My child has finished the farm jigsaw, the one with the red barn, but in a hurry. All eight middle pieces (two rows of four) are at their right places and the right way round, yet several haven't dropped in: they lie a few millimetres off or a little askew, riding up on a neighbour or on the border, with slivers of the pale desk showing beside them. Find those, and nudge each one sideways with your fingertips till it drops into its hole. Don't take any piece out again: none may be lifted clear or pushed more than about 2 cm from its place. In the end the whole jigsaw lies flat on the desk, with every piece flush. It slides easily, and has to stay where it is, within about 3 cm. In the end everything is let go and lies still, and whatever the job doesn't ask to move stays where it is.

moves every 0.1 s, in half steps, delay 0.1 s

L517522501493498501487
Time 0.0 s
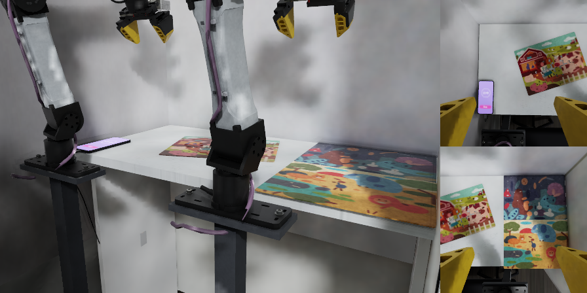C514 R549488446524588541586500449095 L452490501523588540587500451094

L534544502485496504487
L547568503482494507480
L554580502480494506486
L549576502484492502492
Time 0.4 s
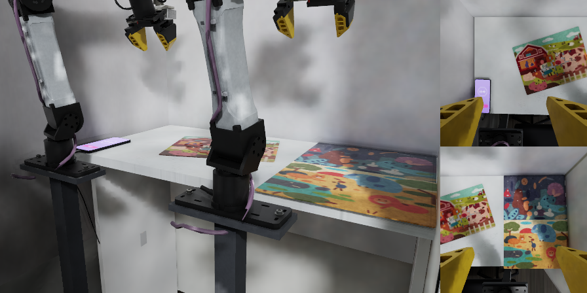C514 R549488446524588541586500449095 L456497501519592535588500452073

L545572502487492501486
L542574503487492499487
L540574502487492501493
L539580502485492500486
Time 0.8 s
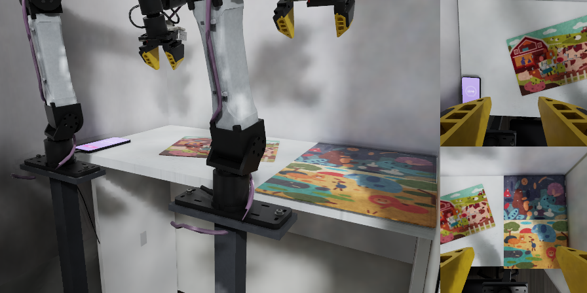C514 R549488446524588541586500449095 L463511501515595526589499455056

L537582501485492500486
L533580499487492501493
L531582498487494501487
L531584498485494500487
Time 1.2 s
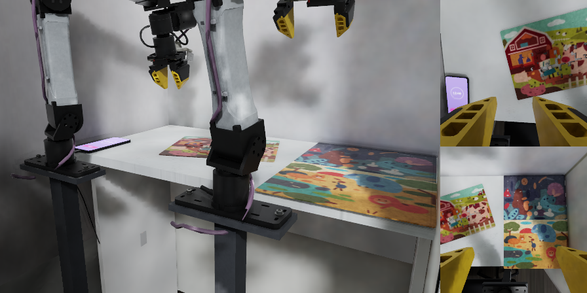C514 R549488446524588541586500449095 L467524502511597520591498458037

L527582499485494500492
L525584498484494502486
L520586498484494502486
L518584499484492502493
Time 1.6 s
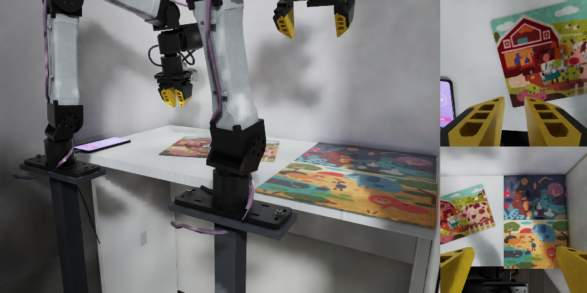C514 R549488446524588541586500449095 L470536502510599513592496460020

L512580497483492504490
L511568496486492503490
L509558495486494503500
L504546495488494503500
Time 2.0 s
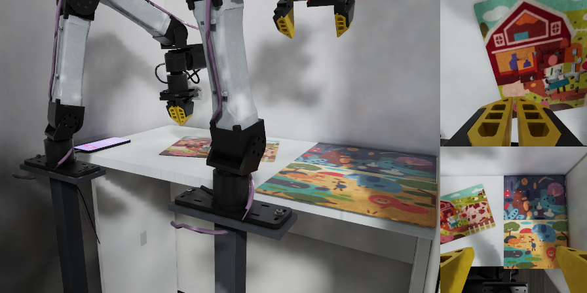C514 R549488446524588541586500449095 L472549501507600506593495463004

L500540496490496502500
L495536496493496501500
L493532495495496502500
L493530497495496502500
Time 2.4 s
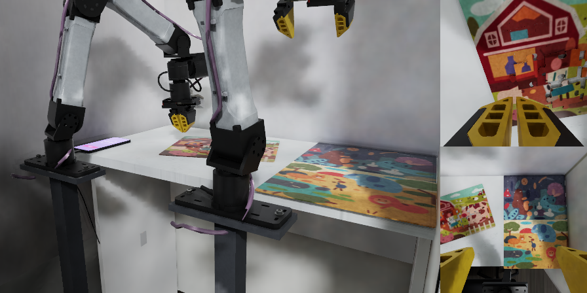C514 R549488446524588541586500449095 L473553501508600504593494463004

L493526497495496502500
L491526496494496504500
L491528496496496505500
L491526496496496505500
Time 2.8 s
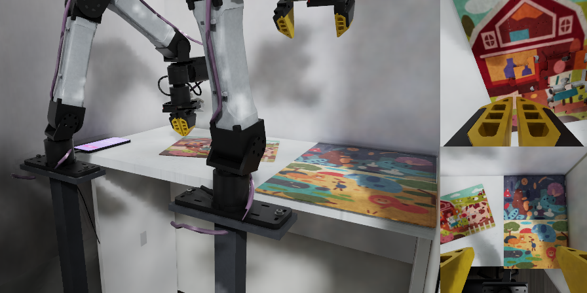C514 R549488446524588541586500449095 L474556502508600504593493463004

L489520495496496505500
L489514495496496505500
L489510495496498505500
L488512493495498507500
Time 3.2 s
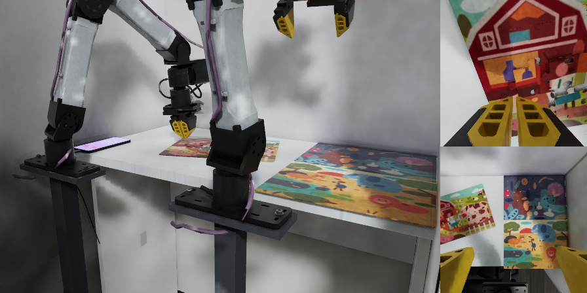C514 R549488446524588541586500449095 L474557502509600504593493464004

L488512493493498506500
L488512493493498506500
L488510493493498506500
L488510493496498505500
L487510494496498505500
L487508494496498505500
L487508494495498507500
L488508493495498507500
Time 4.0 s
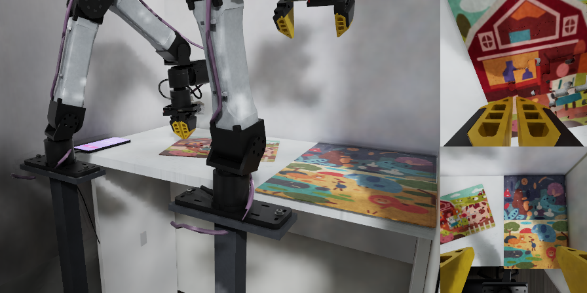C514 R549488446524588541586500449095 L474558502509600504593493464004

L487508494495498507500
L484510493493484506500
L481514494493470506500
L478524490492472509500
L476532490488478512500
L477540488487486514500
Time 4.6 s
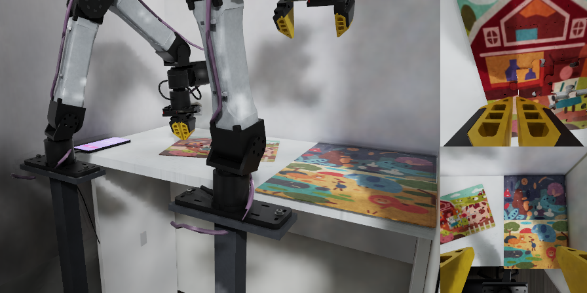C514 R549488446524588541586500449095 L473559501508600503596493472004

L477544488486492516500
L479534489490494513500
L481528489491496511500
L479530489491496511500
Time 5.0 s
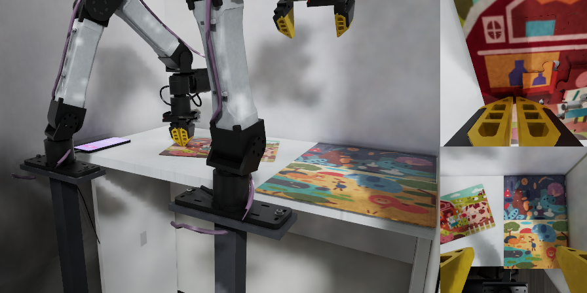C514 R549488446524588541586500449095 L472563501504600500597496475004

L479530489491496511500
L482518492492496508500
L485506494495496507500
L485506494495496507500
L485508494495496507500
L487508494496496505500
L487508494496496505500
L487508494496496505500
L485508494495496507500
L485508494495496507500
L485508494495496507500
L485508494496496505500
L487508494496496505500
L485508494496496505500
L485508494495496507500
L485508494495496507500
L488510493495496507506
L490512493496496505506
L492512492496496505508
L494512493497496507505
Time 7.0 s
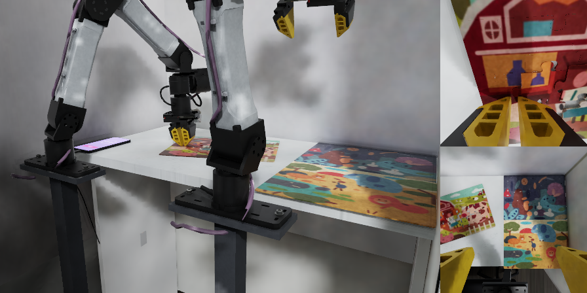C514 R549488446524588541586500449095 L473563500505600500597495476009

L492512492496498509508
L492512492498498510506
L491514496498498510500
L489514495498498510500
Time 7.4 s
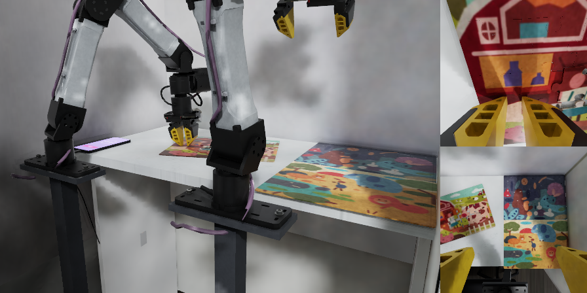C514 R549488446524588541586500449095 L474562500507600499597493477018

L489484495498498510500
L489454495498498510500
L503442503499512508493
L515440511501528507493
L526454516501540507492
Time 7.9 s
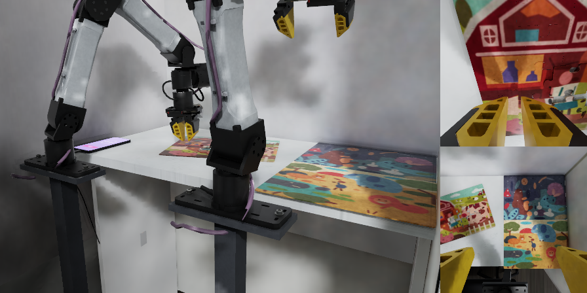C514 R549488446524588541586500449095 L476556503507600500596493474012

L528474517500548509500
L525502513499550513500
L518516508497548512500
L513518506497540512500
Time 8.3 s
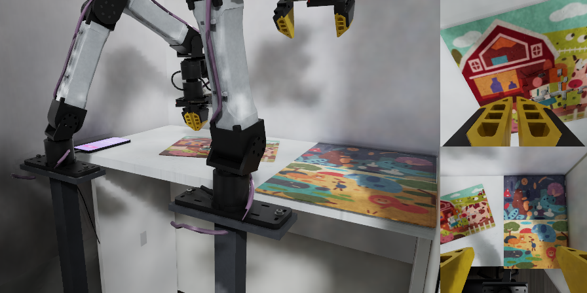C514 R549488446524588541586500449095 L483553507508600501588493454005

L507518503499536508500
L504518500499532506500
L503518497499530506500
L504520500499526506500
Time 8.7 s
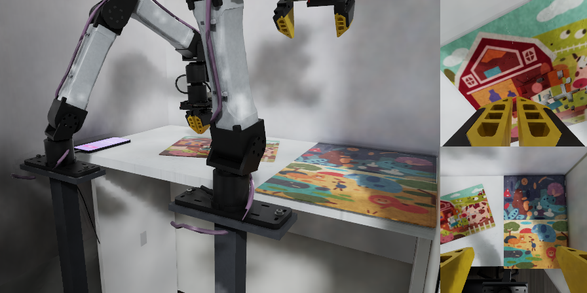C514 R549488446524588541586500449095 L484555508507600500582494443005

L506518501500524504500
L506518501500516504500
L506516501501512503500
L505516498501508503500
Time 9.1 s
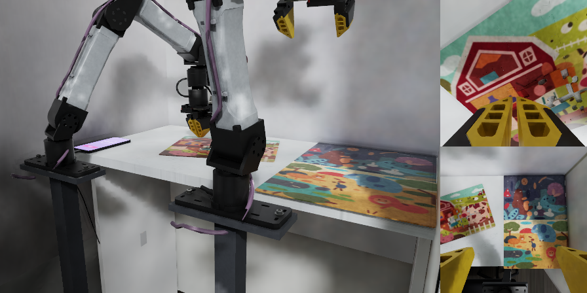C514 R549488446524588541586500449095 L485558508506600499576495435005

L503512497500506504500
L500510496500504504500
L496510494498504505500
L496510494498504505500
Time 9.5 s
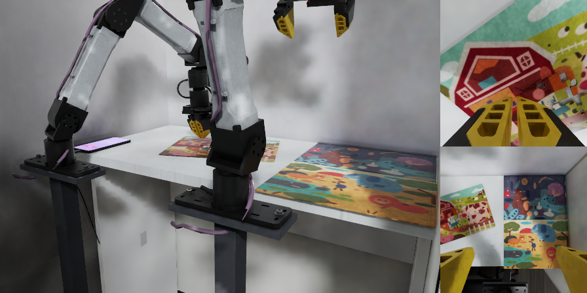C514 R549488446524588541586500449095 L486559509507600499575494435005

L494510493498504505500
L494510493498502505500
L494510493498502505500
L494510493497502507500
L492510492497502507500
L492510492497502507500
L494508493498502505500
L494508493498502505500
L494508493498502505500
L495510498498488505500
L495514502498474505500
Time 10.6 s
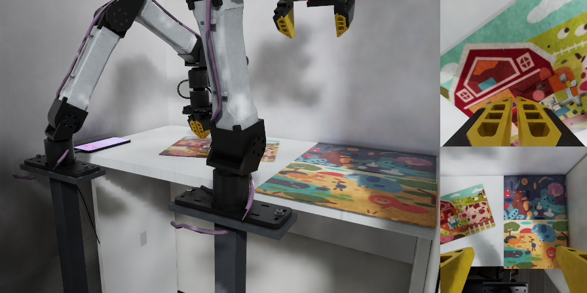C514 R549488446524588541586500449095 L486559509507600500575494435005

L494520499497476507500
L492526499496482509500
L488532497495490511500
L489534495495494511500
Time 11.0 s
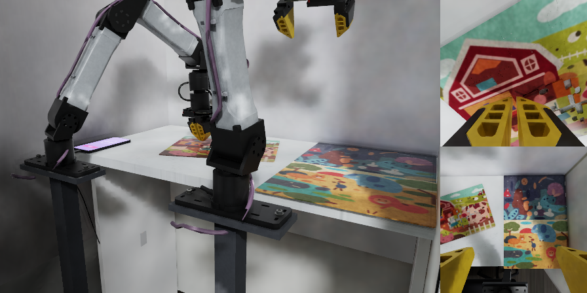C514 R549488446524588541586500449095 L486561509506600498581495441005

L491528496498496510500
L488526497498496510500
L487532494495498511500
L490520498499498508500
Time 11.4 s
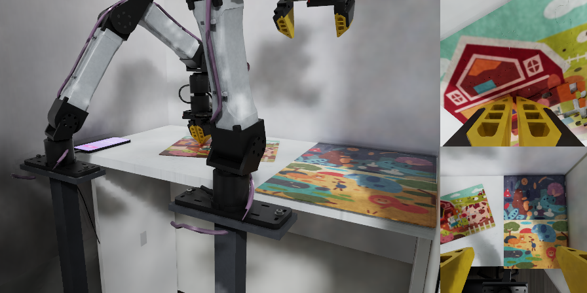C514 R549488446524588541586500449095 L485563509504600498581495442005

L494508499499498506500
L494508499499498506500
L494508499499498506500
L494508499
L496508500
L495508502
L497508503
L497508503
L497508503
L495508502
L497508503
L496508500
L495508502
L496508500
L498510499501500503506
L502512496501500503506
L502514495500498504511
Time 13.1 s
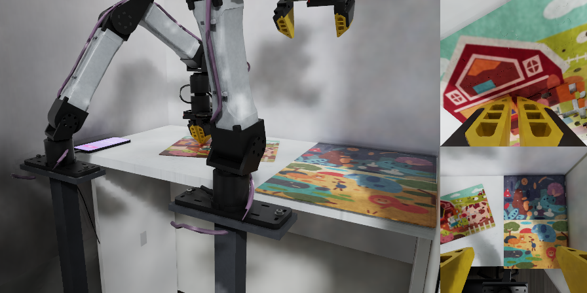C514 R549488446524588541586500449095 L486563508504600498581495442010

L502514495500498504508
L503514493500498504511
L503514493500498504508
L500514496
